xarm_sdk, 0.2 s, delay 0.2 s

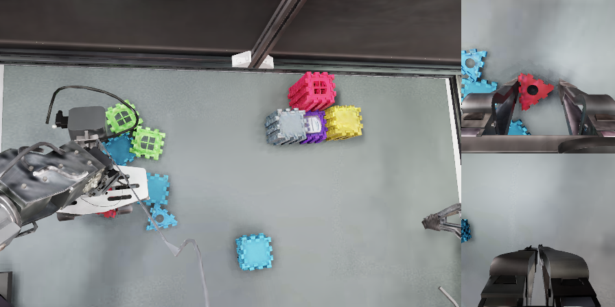R 133 -256 105, 8 43 -90, 2 -90 -43, 0. L 185 258 30, -14 0 -99, -8 100 2, 46. Camera 144 192 713, 16 -20 -96, -5 -98 20
right.set_servo_cartesian([132.8, -255.7, 104.7, -154.7, -4.6, -0.8])
right.set_gripper_position(0)
left.set_servo_cartesian([185.2, 257.7, 30.4, 179.1, -8.1, -175.1])
left.set_gripper_position(708)

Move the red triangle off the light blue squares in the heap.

right.set_servo_cartesian([132.8, -255.7, 104.8, -154.7, -4.6, -0.8])
left.set_servo_cartesian([182.0, 262.9, 19.1, 179.7, -7.8, -175.5])
left.set_gripper_position(600)
